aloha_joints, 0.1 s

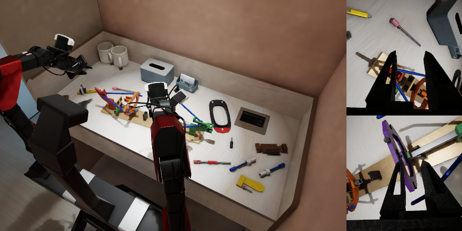R joints 41 109 -85 28 -18 55, 358 -84 153, 67 16 -73, -20 -90 -38, 19. L joints 0 91 -73 31 -3 -57, 346 343 199, 70 4 -71, 62 -52 59, 30. Camera -192 -428 854, 57 35 -74, 52 -85 0
[0.004, 1.593, -1.268, 0.538, -0.054, -0.996, 0.29, 0.709, 1.897, -1.479, 0.486, -0.306, 0.953, 0.19]

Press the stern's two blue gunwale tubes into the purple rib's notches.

[0.004, 1.593, -1.268, 0.538, -0.054, -0.996, 0.29, 0.655, 1.947, -1.574, 0.586, -0.246, 1.081, 0.19]
